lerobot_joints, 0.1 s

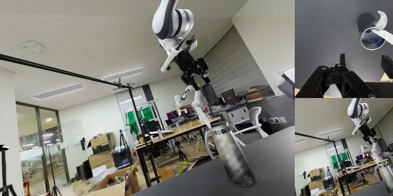R joints -7 18 25 -95 -16 106 92, 610 127 415, -4 -18 -98, 94 33 -10, 60. Camera 122 390 336, 98 -4 21, 3 -95 -32
{"j1.pos": -6.7, "j2.pos": 17.9, "j3.pos": 25.0, "j4.pos": -95.2, "j5.pos": -16.1, "j6.pos": 106.3, "j7.pos": 92.3, "grip.pos": 71}

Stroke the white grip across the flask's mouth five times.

{"j1.pos": -2.9, "j2.pos": 28.4, "j3.pos": 22.6, "j4.pos": -80.8, "j5.pos": -16.6, "j6.pos": 100.9, "j7.pos": 105.4, "grip.pos": 71}
